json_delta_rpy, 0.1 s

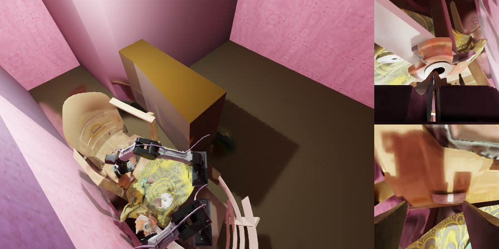R 510 -155 70, 21 5 -98, -76 -63 -20, 75. L 266 221 248, 18 -16 -97, 94 32 12, 1. Camera 76 261 1334, 0 -56 -83, -100 1 0

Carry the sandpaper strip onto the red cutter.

{"right": {"position": {"x": -1.1, "y": 0.0, "z": -1.7}, "rotation": {"roll": 0.3, "pitch": 0.5, "yaw": 0.3}, "grip": 0.85}, "left": {"position": {"x": 1.0, "y": 0.1, "z": -2.4}, "rotation": {"roll": -0.4, "pitch": -0.4, "yaw": 0.3}, "grip": 0.02}}
